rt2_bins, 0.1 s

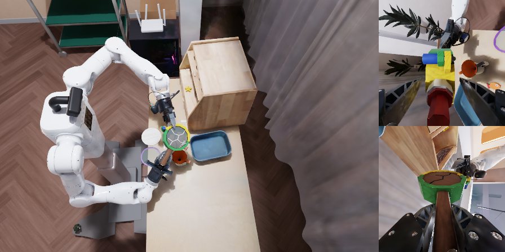R 410 -131 249, 57 62 54, -82 39 43, 24. L 446 2 290, 21 -86 -46, -26 40 -88, 77. Camera 472 -586 1431, 5 46 -89, 100 -9 1

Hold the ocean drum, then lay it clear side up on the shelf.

0 128 128 128 128 128 128 255 128 128 128 128 128 128 149
